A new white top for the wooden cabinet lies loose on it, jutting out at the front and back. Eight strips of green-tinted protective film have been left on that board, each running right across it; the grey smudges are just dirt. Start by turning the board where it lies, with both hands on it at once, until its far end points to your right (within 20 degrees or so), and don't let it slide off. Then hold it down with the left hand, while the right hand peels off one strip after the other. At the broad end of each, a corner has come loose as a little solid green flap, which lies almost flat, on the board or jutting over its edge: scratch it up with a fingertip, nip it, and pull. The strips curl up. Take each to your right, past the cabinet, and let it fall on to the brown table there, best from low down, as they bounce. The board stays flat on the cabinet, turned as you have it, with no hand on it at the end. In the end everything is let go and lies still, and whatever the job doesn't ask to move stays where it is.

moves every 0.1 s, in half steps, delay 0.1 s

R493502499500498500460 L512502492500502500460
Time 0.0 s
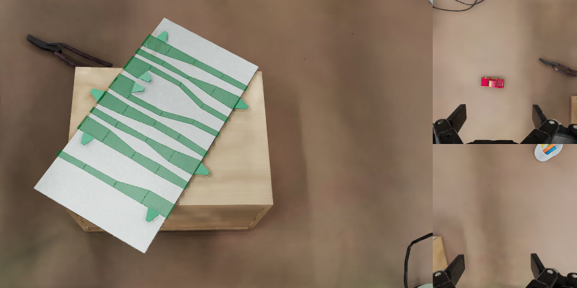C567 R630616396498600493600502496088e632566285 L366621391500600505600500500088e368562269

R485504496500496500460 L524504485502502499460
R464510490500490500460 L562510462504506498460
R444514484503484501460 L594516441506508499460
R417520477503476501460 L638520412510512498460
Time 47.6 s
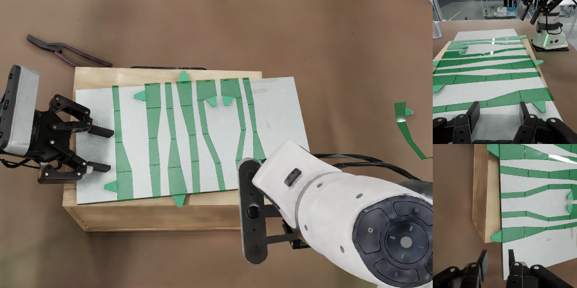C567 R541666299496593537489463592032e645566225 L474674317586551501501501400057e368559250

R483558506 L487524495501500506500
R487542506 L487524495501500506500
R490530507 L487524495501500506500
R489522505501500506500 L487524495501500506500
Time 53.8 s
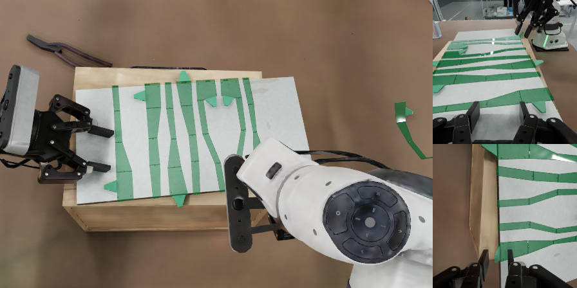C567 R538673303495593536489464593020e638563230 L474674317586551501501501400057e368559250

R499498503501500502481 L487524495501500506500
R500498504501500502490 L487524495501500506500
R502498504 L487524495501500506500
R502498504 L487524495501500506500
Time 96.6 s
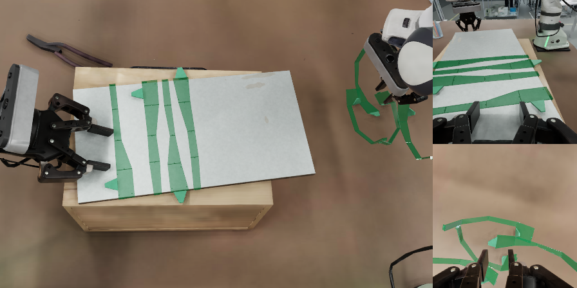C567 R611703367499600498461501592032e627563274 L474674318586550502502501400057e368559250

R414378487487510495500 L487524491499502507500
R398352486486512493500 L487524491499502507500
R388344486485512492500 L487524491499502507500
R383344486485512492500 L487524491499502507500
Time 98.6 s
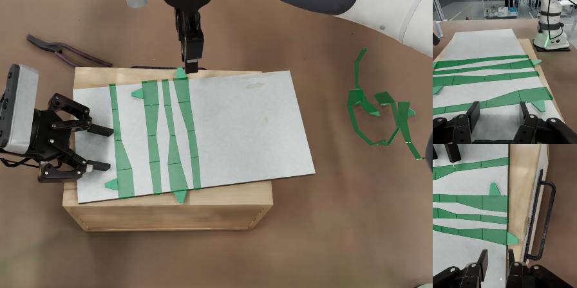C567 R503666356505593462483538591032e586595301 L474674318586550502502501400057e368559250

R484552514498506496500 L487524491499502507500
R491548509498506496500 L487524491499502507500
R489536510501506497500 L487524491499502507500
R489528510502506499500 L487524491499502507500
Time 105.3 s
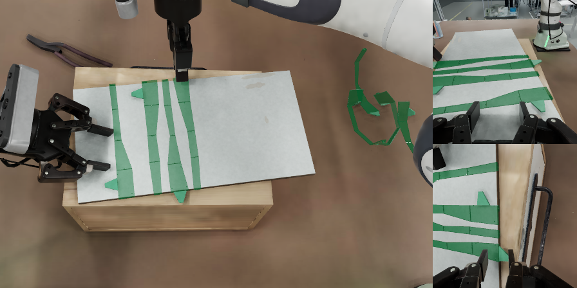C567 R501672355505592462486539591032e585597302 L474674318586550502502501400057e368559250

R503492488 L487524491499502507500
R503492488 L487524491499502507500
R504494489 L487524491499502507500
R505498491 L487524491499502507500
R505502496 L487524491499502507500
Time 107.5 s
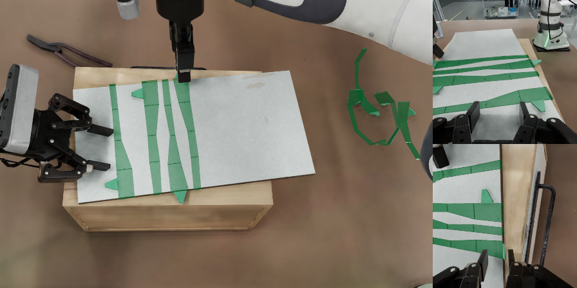C567 R503672354506592462487539591032e585595301 L474674318586550502502501400057e368559250

R493510508 L487524491499502507500
R493510508 L487524491499502507500
R493510508 L487524491499502507500
R493508508501498502469 L487524491499502507500
R492506506501498502469 L487524491499502507500
R494502505501498502472 L487524491499502507500
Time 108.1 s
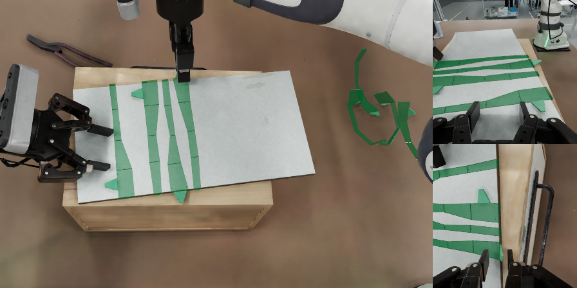C567 R502673355505592462487539591020e585596301 L474674318586550502502501400057e368559250

R496498502500498500481 L487524491499502507500
R498498501500498500490 L487524491499502507500
L487524491499502507500
L489524490499502507500
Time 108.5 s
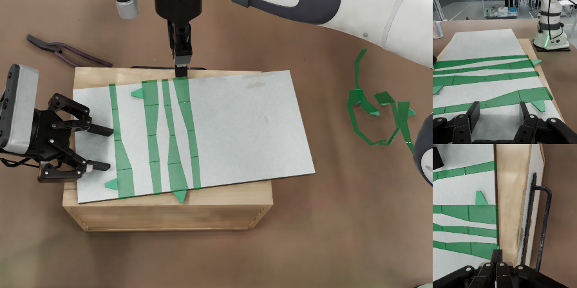C567 R502673355505592462486539591002e585597302 L474674318586550502502501400057e368559250

L489524490499502507500
L489524490499502507500
L489524490499502507500
L489524490499502507500
L489524490499502507500
R502488499 L489524490499502507500
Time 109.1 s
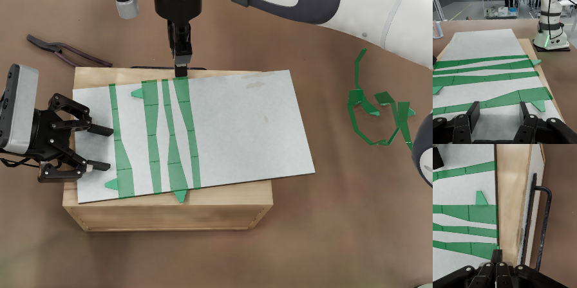C567 R501673355505592462486539591002e585597302 L474674318586550502502501400057e368559250

R502478499 L489524490499502507500
R502460499503500501498 L489524490499502507500
R502444499 L489524490499502507500
R507418501506500499498 L489524490499502507500
R518400496507502497498 L489524490499502507500
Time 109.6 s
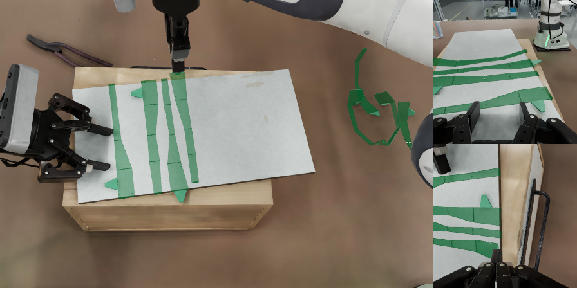C567 R500667356504593463485537592002e585597302 L474674318586550502502501400057e368559251

R535372495510502498498 L489524490499502507500
R549348492512504497498 L489524490499502507500
R600368497512504497498 L489524490499502507500
R647396502512506497498 L489524490499502507500
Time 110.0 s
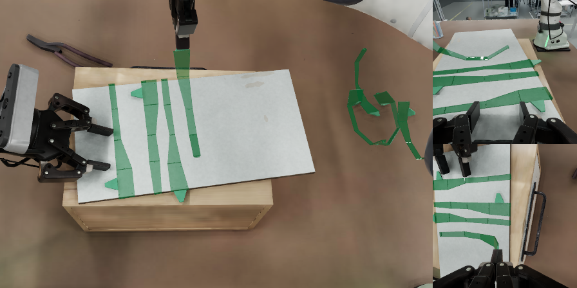C567 R503648357503595469483531593002e589591299 L474674318586550502502501400057e368559251

R690444504512506497498 L489524490499502507500
R719482502510504498498 L489524490499502507500
R730508496510502498498 L489524490499502507500
R733520489513502499498 L489524490499502507500
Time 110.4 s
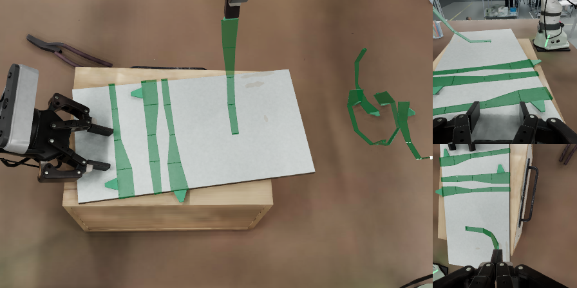C567 R528638363503597474484526595002e602577291 L474674318586550502502501400057e368559251

R730532483513502500498 L489524490499502507500
R726540478514502502498 L489524490499502507500
R715566475514502502498 L489524490499502507500
R705592475514502502498 L489524490499502507500
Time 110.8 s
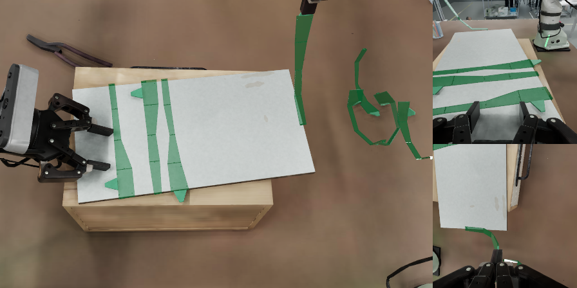C567 R558640367503598481484520597002e616566279 L474674318586550502502501400057e368559251

R679628472514502502498 L489524490499502507500
R658654470515502504498 L489524490499502507500
R631678470515502504498 L489524490499502507500
R613688467515502504498 L489524490499502507500
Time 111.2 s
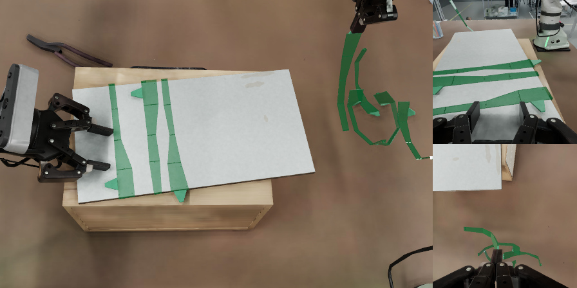C567 R580658369502599488484512598002e624562270 L474674318586550502502501400057e368559251

R602692468514502502498 L489524490499502507500
R596690469514502502498 L489524490499502507500
R586672471512502503498 L489524490499502507500
R579656474511502504498 L489524490499502507500
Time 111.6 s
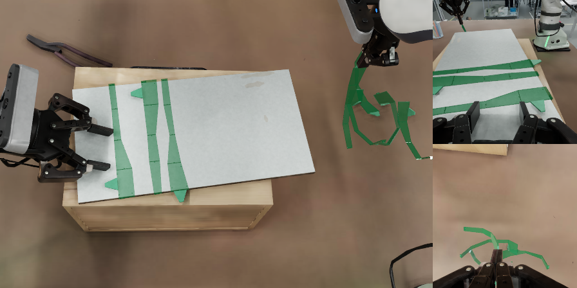C567 R592685369501600495484505599002e626562272 L474674318586550502502501400057e368559251

R564618477508502503498 L489524490499502507500
R552586478505504502498 L489524490499502507500
R536550477 L489524490499502507500
R525526477 L489524490499502507500
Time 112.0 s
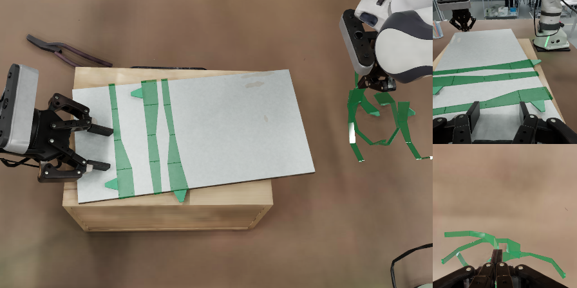C567 R598700369500600498483502599002e625564276 L474674318586550502502501400057e368559251

R520514477 L489524490499502507500
R520510477 L489524490499502507500
R521510475 L489524490499502507500
R521510475 L489524490499502507500
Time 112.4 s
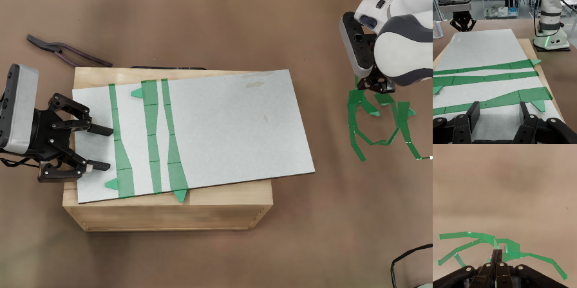C567 R598700369500600498484502599002e625564277 L474674318586550502502501400057e368559251

R519508475 L489524490499502507500
R516504477 L489524490499502507500
R508500483 L489524490499502507500
R502496490 L489524490499502507500
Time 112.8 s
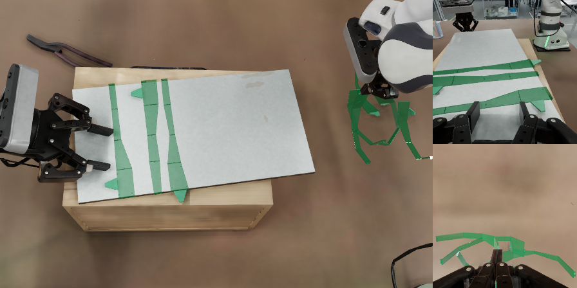C567 R601702366500600498485502599002e625563276 L474674318586550502502501400057e368559251

R500496496 L489524490499502507500
L489524490499502507500
L489524490499502507500
R496502502 L489524490499502507500
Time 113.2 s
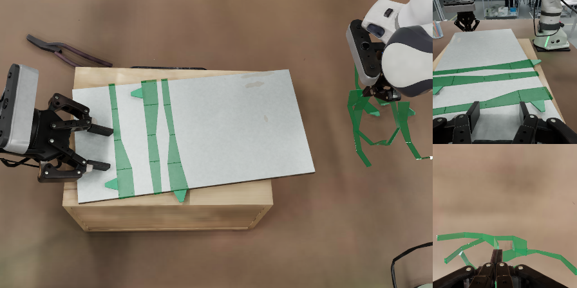C567 R601701365499600499485501599002e626563274 L474674318586550502502501400057e368559251

R496504502 L489524490499502507500
R499504503 L489524490499502507500
R499504503 L489524490499502507500
R497504504 L489524490499502507500
R497504504 L489524490499502507500
R497504504 L489524490499502507500
R497502504500500500529 L489524490499502507500
R497500504500500500529 L489524490499502507500
R491486500503500501527 L489524490499502507500
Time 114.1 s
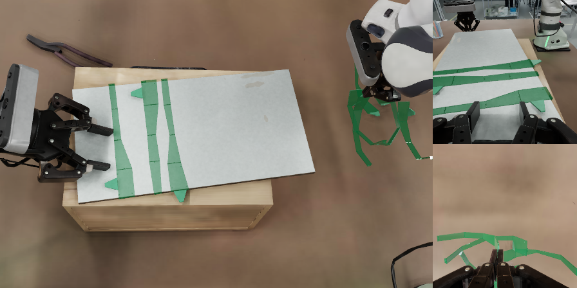C567 R601701365500600499485501599014e626563274 L474674318586550502502501400057e368559251

R487474495503500501518 L489524490499502507500
R467436482505500502509 L489524490499502507500
R451400470510500502500 L489524490499502507500
R432356448512500501500 L489524490499502507500
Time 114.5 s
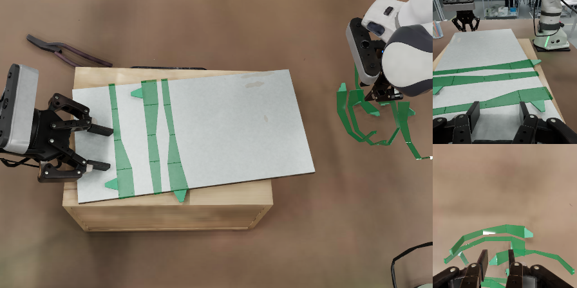C567 R598697366498600501484499599032e627562270 L474674318586550502502501400057e368559251

R421328429513502500500 L489524490499502507500
R408326406515502500500 L489524490499502507500
R401338392515502500500 L489524490499502507500
R388376378517502499500 L489524490499502507500
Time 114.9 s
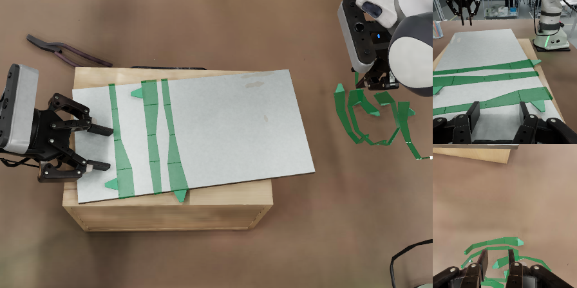C567 R582673358496600508483491598032e631560254 L474674318586550502502501400057e368559251

R377412370517504499500 L489524490499502507500
R367452366516504497500 L489524490499502507500
R362480366514506498500 L489524490499502507500
R361494368514506498500 L489524490499502507500
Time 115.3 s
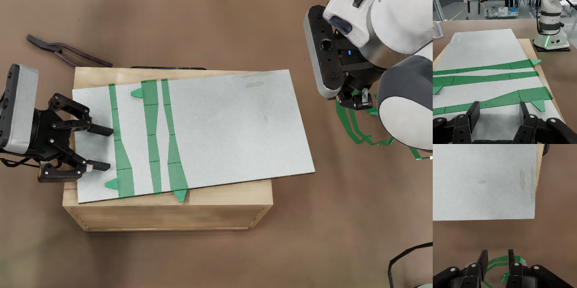C567 R560662340495598517482482597032e635561240 L474674318586550502502501400057e368559251

R360500375515506500500 L489524490499502507500
R355500382516506501500 L489524490499502507500
R351496389519506502500 L489524490499502507500
R345494394519504502500 L489524490499502507500
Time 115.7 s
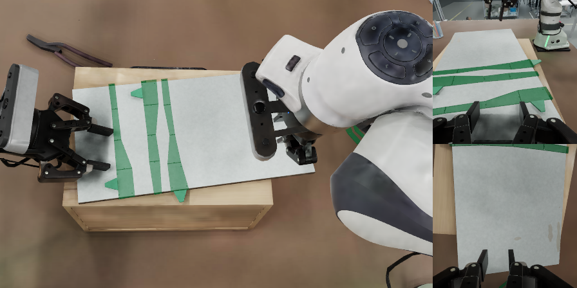C567 R538662320494597524483476596032e632561237 L474674318586550502502501400057e368559251

R337496397519504502500 L489524490499502507500
R342500406517504503500 L489524490499502507500
R348502414514504502500 L489524490499502507500
R381520439510506502500 L489524490499502507500
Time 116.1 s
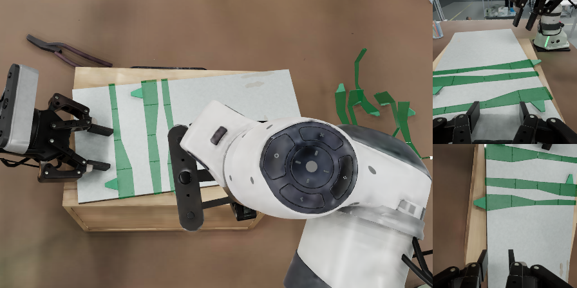C567 R515662302492594533483466592032e626561240 L474674318586550502502501400057e368559251

R412536464506506499500 L489524490499502507500
R451554490504508498500 L489524490499502507500
R474564506501506497500 L489524490499502507500
R485556509502506499500 L489524490499502507500
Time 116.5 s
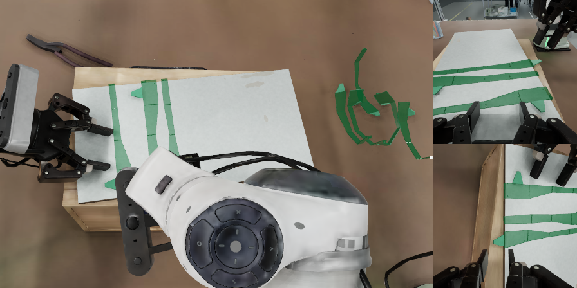C567 R505668296492593535484464592032e618561248 L474674318586550502502501400057e368559251

R487542510 L489524490499502507500
R490526507 L489524490499502507500
R492514506 L489524490499502507500
R494504505 L489524490499502507500
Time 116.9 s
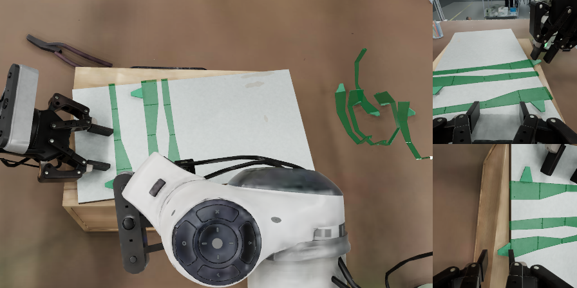C567 R505675297493594534484466593032e615562253 L474674318586550502502501400057e368559251

R494500505 L489524490499502507500
R494496507 L489524490499502507500
R494496507 L489524490499502507500
R494496507 L489524490499502507500
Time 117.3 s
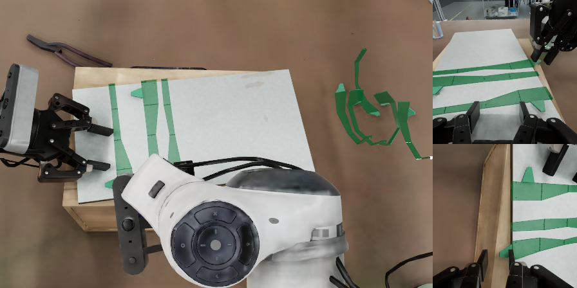C567 R504675297493594534484466593032e614562253 L474674318586550502502501400057e368559251

R494496507 L489524490499502507500
R496498506 L489524490499502507500
R497498504 L489524490499502507500
L489524490499502507500
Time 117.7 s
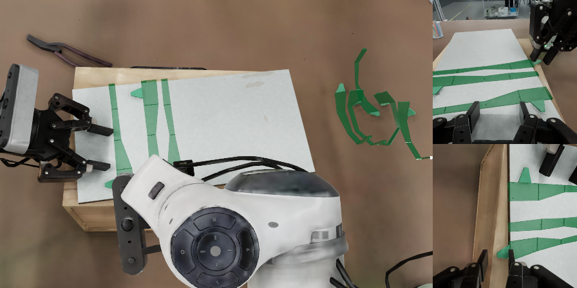C567 R504675298493593536485463592032e614562253 L474674318586550502502501400057e368559251

L489524490499502507500
L489524490499502507500
L489524490499502507500
L489524490499502507500
R499500507 L489524490499502507500
R497498512 L489524490499502507500
R497498517 L489524490499502507500
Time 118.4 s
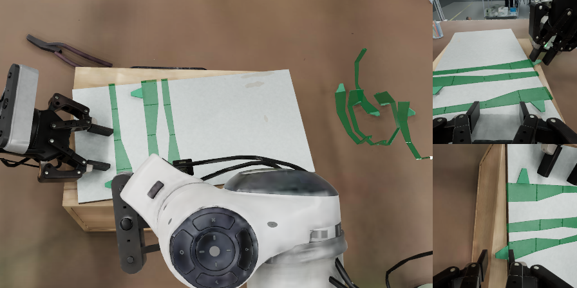C567 R504674298493593536486463592032e614562254 L474674318586550502502501400057e368559251

R497500517 L489524490499502507500
R498500514 L489524490499502507500
R499502512 L489524490499502507500
R500500509 L489524490499502507500
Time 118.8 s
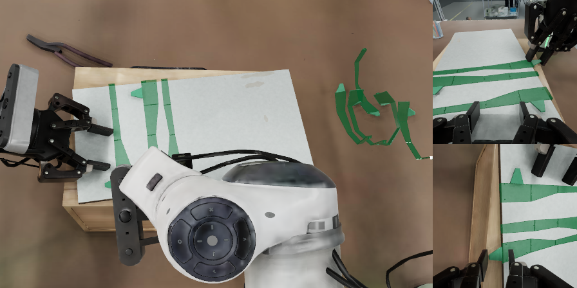C567 R503674300493593536486463592032e614562255 L474674318586550502502501400057e368559251

R499498507 L489524490499502507500
R501494506 L489524490499502507500
R501492506 L489524490499502507500
R501488506 L489524490499502507500
R502486508 L489524490499502507500
R502484510 L489524490499502507500
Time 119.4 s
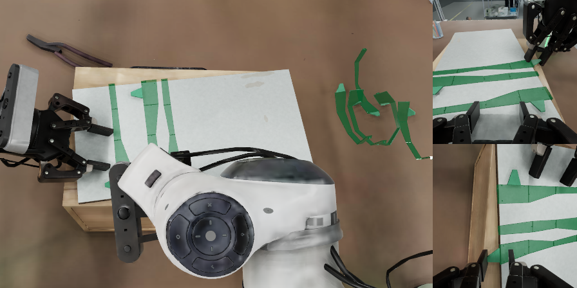C567 R502674301492593536487463592032e613562255 L474674318586550502502501400057e368559251

R504484509 L489524490499502507500
R507486510 L489524490499502507500
R509490509 L489524490499502507500
R511492508 L489524490499502507500
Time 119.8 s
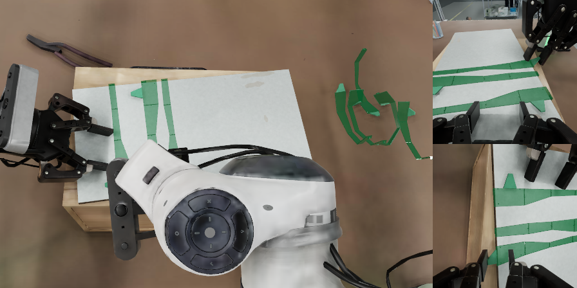C567 R502673302491593536487463592032e613562255 L474674318586550502502501400057e368559251

R511492506 L489524490499502507500
R511494506 L489524490499502507500
R511494504 L489524490499502507500
R511494504 L489524490499502507500
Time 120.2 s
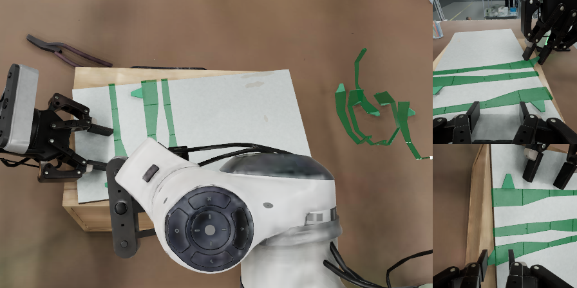C567 R502672302491593536487463592032e613562255 L474674318586550502502501400057e368559251

R512494501 L489524490499502507500
R511494499 L489524490499502507500
R509494496 L489524490499502507500
R506496495 L489524490499502507500
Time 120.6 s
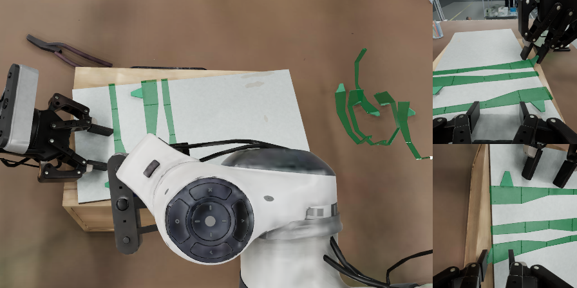C567 R502672303492593536486464592032e614562255 L474674318586550502502501400057e368559251

R504496494 L489524490499502507500
R502498495 L489524490499502507500
L489524490499502507500
L489524490499502507500
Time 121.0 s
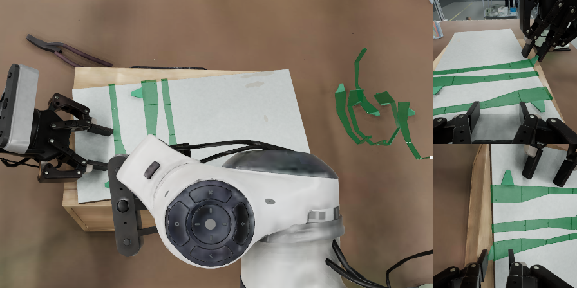C567 R503671302493593536485463592032e614562255 L474674318586550502502501400057e368559251

R501504502 L489524490499502507500
R501504502 L489524490499502507500
R500504500 L489524490499502507500
R500504500 L489524490499502507500
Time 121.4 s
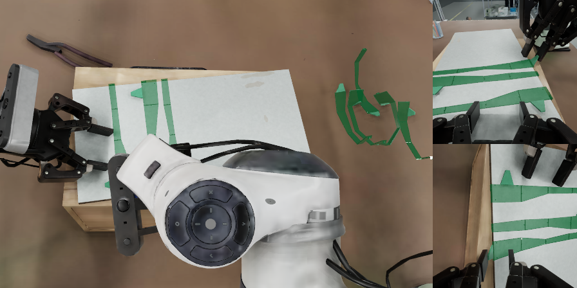C567 R503672302493593536486463592032e614562254 L474674318586550502502501400057e368559251

R500504500 L489524490499502507500
R500504500 L489524490499502507500
R500504500 L489524490499502507500
L489524490499502507500
L489524490499502507500
R499508494 L489524490499502507500
R499512489 L489524490499502507500
R499512489 L489524490499502507500
R496508491 L489524490499502507500
R493506494 L489524490499502507500
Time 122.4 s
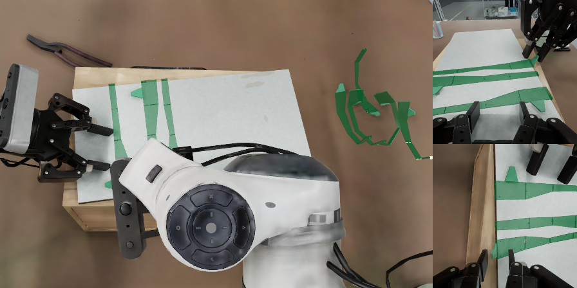C567 R504673301494593536485464592032e614562254 L474674318586550502502501400057e368559251

R492504497 L489524490499502507500
R492504497 L489524490499502507500
R492504497 L489524490499502507500
R492504497501500502469 L489524490499502507500
